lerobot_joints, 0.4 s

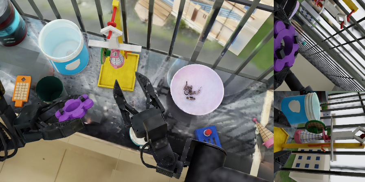R joints -6 -24 59 -97 -19 -8 -45, 442 2 103, 97 19 -16, 19 -98 -1, 53. L joints -33 58 -65 -85 86 6 -75, 352 111 216, -5 -98 20, -72 18 67, 86. Camera 174 34 891, 28 -6 -96, -21 -98 0
{"right_j1.pos": -5.9, "right_j2.pos": -23.7, "right_j3.pos": 58.6, "right_j4.pos": -96.6, "right_j5.pos": -18.6, "right_j6.pos": -8.0, "right_j7.pos": -44.9, "right_grip.pos": 51, "left_j1.pos": -32.8, "left_j2.pos": 57.7, "left_j3.pos": -64.7, "left_j4.pos": -85.2, "left_j5.pos": 85.8, "left_j6.pos": 5.8, "left_j7.pos": -74.6, "left_grip.pos": 83}

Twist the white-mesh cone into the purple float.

{"right_j1.pos": -6.6, "right_j2.pos": -22.4, "right_j3.pos": 58.8, "right_j4.pos": -94.2, "right_j5.pos": -17.7, "right_j6.pos": -9.4, "right_j7.pos": -44.6, "right_grip.pos": 52, "left_j1.pos": -32.8, "left_j2.pos": 57.7, "left_j3.pos": -64.7, "left_j4.pos": -85.2, "left_j5.pos": 85.8, "left_j6.pos": 5.8, "left_j7.pos": -74.6, "left_grip.pos": 43}
